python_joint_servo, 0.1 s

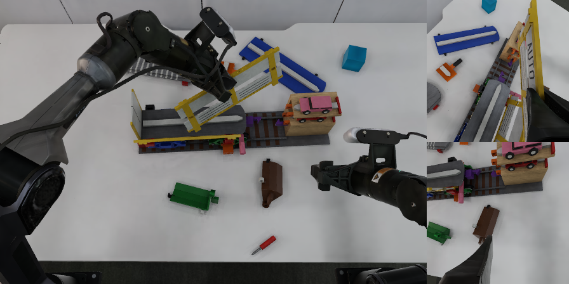R joints 9 58 -25 10 32 3, 220 -250 177, 45 20 -87, 4 -98 -21, 99. L joints -28 113 -100 -37 59 44, 378 -26 268, 11 -64 -76, -86 -44 25, 6. Camera 11 5 845, 38 0 -92, -2 -100 -1
right.servo_j([0.149, 1.008, -0.439, 0.167, 0.558, 0.047])
right.gripper.move(0.099)
left.servo_j([-0.497, 1.981, -1.739, -0.648, 1.026, 0.766])
left.gripper.move(0.006)

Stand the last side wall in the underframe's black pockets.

right.servo_j([0.245, 0.843, -0.389, -0.176, 0.411, 0.259])
left.servo_j([-0.397, 2.110, -1.829, -0.595, 1.123, 1.150])
left.gripper.move(0.000)
